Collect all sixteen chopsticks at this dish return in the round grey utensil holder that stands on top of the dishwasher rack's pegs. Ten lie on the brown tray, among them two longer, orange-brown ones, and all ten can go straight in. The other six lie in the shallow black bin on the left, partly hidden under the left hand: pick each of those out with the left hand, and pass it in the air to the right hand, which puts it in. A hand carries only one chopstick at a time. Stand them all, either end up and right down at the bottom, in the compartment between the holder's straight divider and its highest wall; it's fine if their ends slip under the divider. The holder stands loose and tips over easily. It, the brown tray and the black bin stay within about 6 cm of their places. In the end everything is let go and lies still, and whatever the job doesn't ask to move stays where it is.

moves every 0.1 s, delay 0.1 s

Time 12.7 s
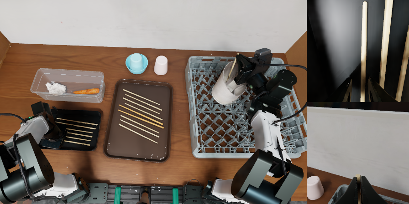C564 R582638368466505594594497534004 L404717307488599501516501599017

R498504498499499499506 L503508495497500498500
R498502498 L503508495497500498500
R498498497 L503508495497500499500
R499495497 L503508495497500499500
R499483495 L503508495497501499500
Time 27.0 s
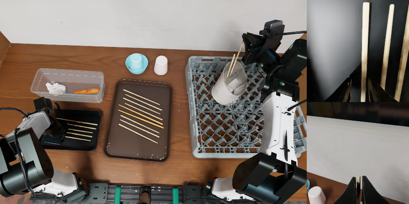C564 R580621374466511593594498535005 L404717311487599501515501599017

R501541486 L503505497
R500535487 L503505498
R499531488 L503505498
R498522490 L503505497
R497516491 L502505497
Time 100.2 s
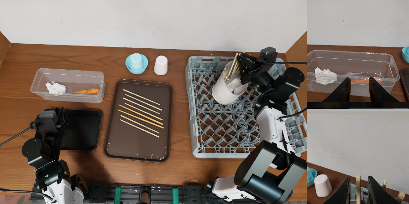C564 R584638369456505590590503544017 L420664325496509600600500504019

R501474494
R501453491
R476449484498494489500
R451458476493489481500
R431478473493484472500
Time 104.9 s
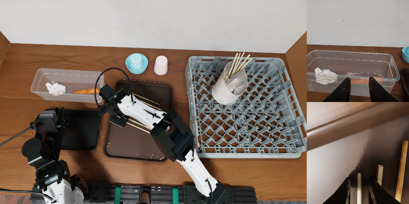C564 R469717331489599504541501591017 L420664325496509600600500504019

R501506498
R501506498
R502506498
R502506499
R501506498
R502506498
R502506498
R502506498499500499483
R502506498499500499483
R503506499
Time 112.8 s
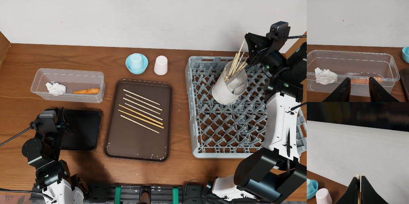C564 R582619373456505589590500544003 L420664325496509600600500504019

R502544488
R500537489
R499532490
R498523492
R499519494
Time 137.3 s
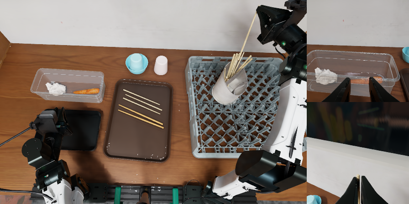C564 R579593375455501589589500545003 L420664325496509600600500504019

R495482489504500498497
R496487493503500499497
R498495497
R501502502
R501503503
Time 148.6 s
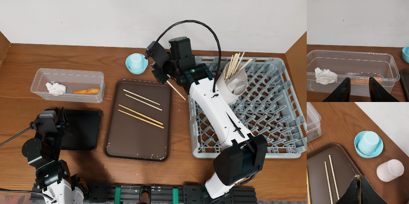C564 R506649366448561559565483574003 L420664325496509600600500504019

R544395488518505521498
R544392487519505520498
R544384486522505521498
R549382485524505521498
R554386483525504521498
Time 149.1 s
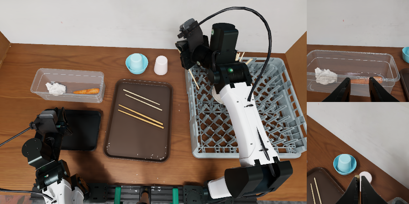C564 R526623369446539575577487562003 L420664325496509600600500504019

R561401483524504520498
R565414482522503519498
R567432482519502517498
R567448483517501516498
R556465485513499514498
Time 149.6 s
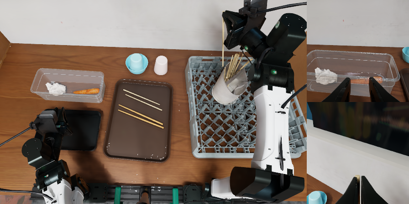C564 R558596373454502589588488546003 L420664325496509600600500504019

R546477488508497513498
R529486491504496510498
R518489492502496508498
R505486489502496505498
R499482487502497502498
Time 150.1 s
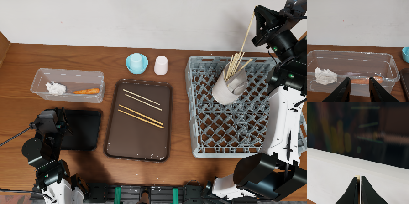C564 R577593374457487589590495543003 L420664325496509600600500504019

R496481486502497501498
R497481486503498500498
R497480487503499499498
R498480487504499499498
R497480488504499499498
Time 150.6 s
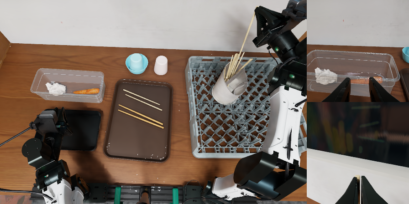C564 R577593374456487589590498544003 L420664325496509600600500504019

R496480488504499498498
R495480489505500498498
R495483490504500498498
R497489493503500499498
R499494497
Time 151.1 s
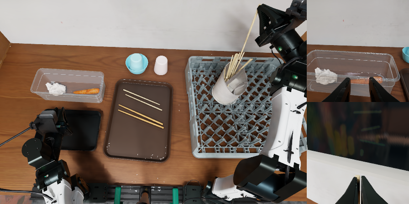C564 R577589371455485588589496545003 L420664325496509600600500504019

hold
hold
hold
hold
R501502501
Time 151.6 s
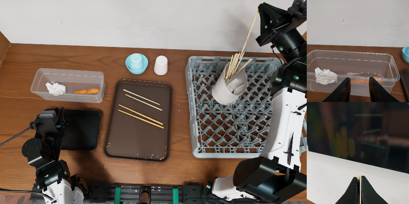C564 R576588371455484588589496545003 L420664325496509600600500504019

R501502501
R501502501
R501502501
R500502502
R500502501
R500507501
R500511501
R500526502
R500540502497500501498
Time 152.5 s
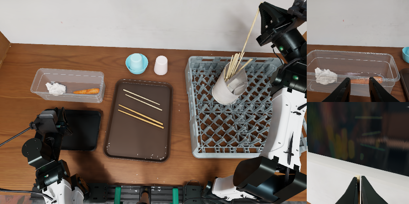C564 R576588371455482587589494545003 L420664325496509600600500504019

R500553501497500501498
R499559499
R500562497497500501498
R501562496496500501498
R503559493497500501498
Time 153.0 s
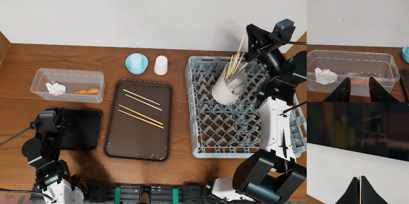C564 R577608371455482587589494545003 L420664325496509600600500504019

R504556492
R505554493496500501498
R505555495495499502498
R505552497495499502498
R505552499493499503498
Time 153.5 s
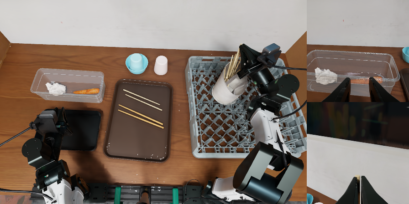C564 R578625367455480587589490544003 L420664325496509600600500504019

R504544500493500503498
R503536500494500503498
R502528501495500502515
R501524502495500502515
R501519502496500502511
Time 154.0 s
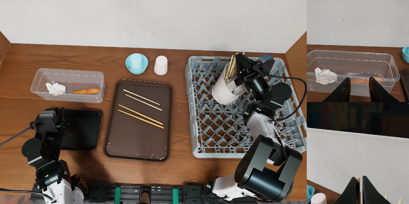C564 R579634366454482587589492545011 L420664325496509600600500504019

R501517501496500502500
R502513501495500502500
R502508500495500503500
R503491497496500502500
R503473494497500502500
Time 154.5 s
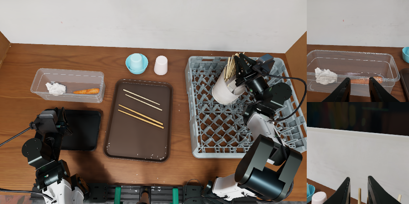C564 R580635366455484588589495545017 L420664325496509600600500504019

R482465487494496493500
R459464480491491484500
R437482478491486475500
R423497481493483469500
R423518489495483468500
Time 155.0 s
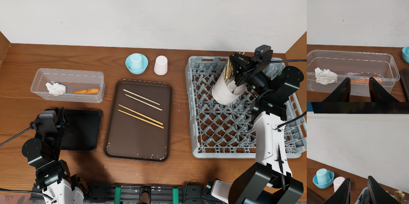C564 R568631361447509584585505553017 L420664325496509600600500504019

R429529498496486469500
R438538505497490473500
R443544511496492476500
R446555514493494479500
R446560515490495480500
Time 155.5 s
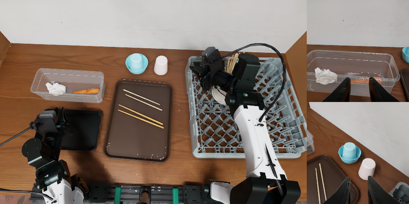C564 R537643358436537568569490571017 L420664325496509600600500504019

R445560514489496481500
R445557514490496481500
R445557513490496482500
R444558512489495482500
R444558511489495482500
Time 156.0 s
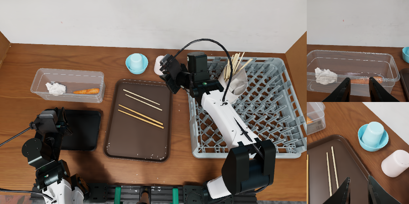C564 R511666362439560552558489580017 L420664325496509600600500504019

R443557511489495482500
R443557510490494483500
R443557510490494483500
R445558508489494484500
R446559508490494485500
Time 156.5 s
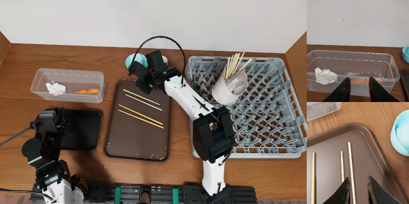C564 R486687366449580533547493588017 L420664325496509600600500504019

R460557505491496487500
R474555501492498489500
R489543498494499492500
R496532498495500494500
R500520497497500496500
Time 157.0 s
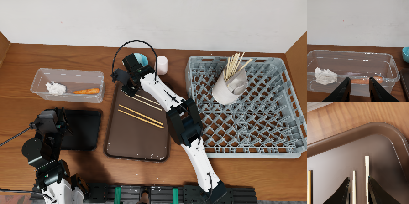C564 R473706367459589521542498591017 L420664325496509600600500504019

R499514497498500497500
R499513496498500497500
R499512496498500497500
R499512496498499497500
R499513496498499497500
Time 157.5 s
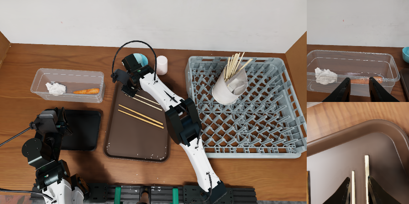C564 R473707368460589521542498591017 L420664325496509600600500504019

R499513495498499497500
R499509496
R499503497
hold
hold
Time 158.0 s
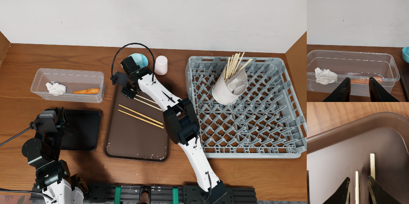C564 R473711366462591518542499591017 L420664325496509600600500504019

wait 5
R500502500
R500505500
R501511499498499499500
R501517498497499498500
R502521497497499498500
R503523496496499498500
R503519496497500498500
R502518497497500498500
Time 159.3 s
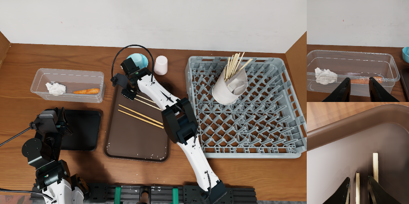C564 R473715366464592516541500591017 L420664325496509600600500504019

R502514497
R501511498
R501508498
R501508498
R501508498
R501508498
R501508498
R501508498
R502508498499500500483
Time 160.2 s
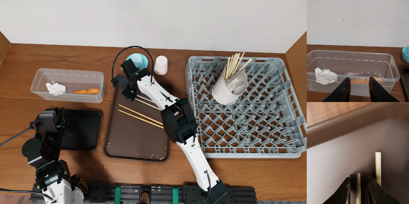C564 R473716366464592516541501591017 L420664325496509600600500504019

R502508498499500500483
R503508498
R503508498
R503508498
R503508497
R503502498
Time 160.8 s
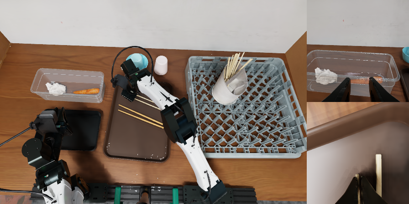C564 R473716366464592516541501591003 L420664325496509600600500504019

R502496498500500500498
R500478501503500502498
R499461503506500504498
R505435504510501508498
R510410506515502511498
R520387506519504516498
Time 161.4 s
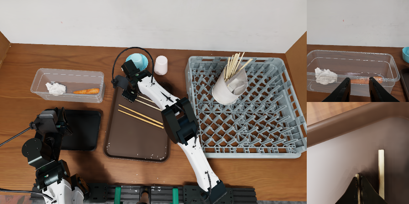C564 R474715364463591516541500591003 L420664325496509600600500504019

R532374509522507519498
R542376505521508520498
R544385500519508520498
R542393495517507520498
R542396492517507520498
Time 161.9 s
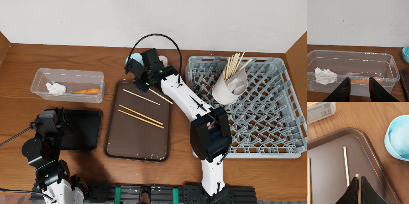C564 R488680367451576542551487585003 L420664325496509600600500504019

R542394491517507521498
R542393489517506521498
R542393488518506521498
R542395486518506520498
R543397484517505520498
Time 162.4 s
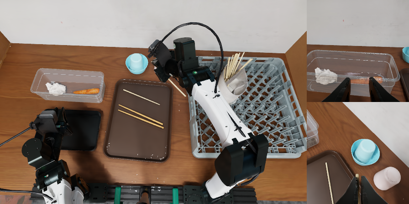C564 R506649368443554562564483574003 L420664325496509600600500504019

R543397483518505520498
R543396482518505520498
R543392479519505520498
R548391479521505520498
R554391478523505520498
